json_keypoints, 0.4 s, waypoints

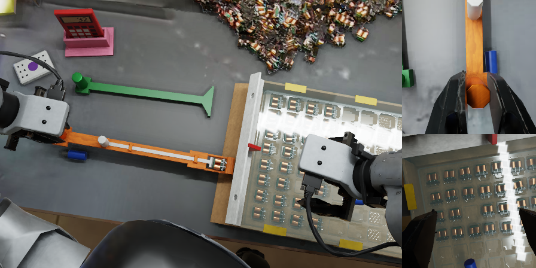R 251 -88 100, -10 45 -89, 99 17 -2, 79. L 133 290 64, 14 -45 -88, -96 -29 0, 18. Camera 100 17 724, 20 11 -97, 47 -88 0
{"right": {"points": [262.8, -142.3, 206.1, 202.6, -96.5, 100.7, 299.8, -80.2, 98.4]}, "left": {"points": [116.6, 343.2, 170.4, 114.9, 284.1, 64.2, 151.3, 295.0, 64.4]}}

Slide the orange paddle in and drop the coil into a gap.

{"right": {"points": [263.4, -145.8, 204.6, 204.2, -99.7, 98.4, 302.9, -84.9, 96.7]}, "left": {"points": [116.2, 322.9, 169.4, 121.9, 266.3, 63.3, 141.1, 272.0, 63.2]}}
